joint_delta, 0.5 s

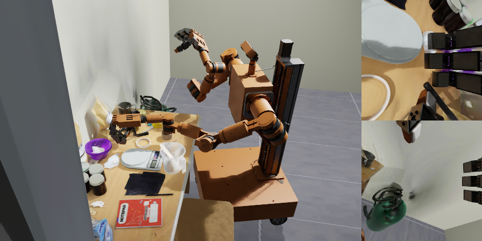R joints 158 -107 -122 -115 -107 91 31, 379 -403 416, 77 -3 -64, 33 87 36, 114, tips -129 -30 147, -227 -163 111, -203 -195 109, -175 -220 96. L joints -144 -107 -54 39 -110 39 -76, 762 89 70, -8 7 -99, 64 76 1, 12, tips -133 68 121, -120 91 114, -84 106 114, -63 131 101. Camera 580 1623 1223, -9 -82 -56, -99 10 0

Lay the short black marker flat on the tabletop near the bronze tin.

Rt500500500i500500500m500500500r501500501 L501572587607401392519499t500500500i500500501r500500500
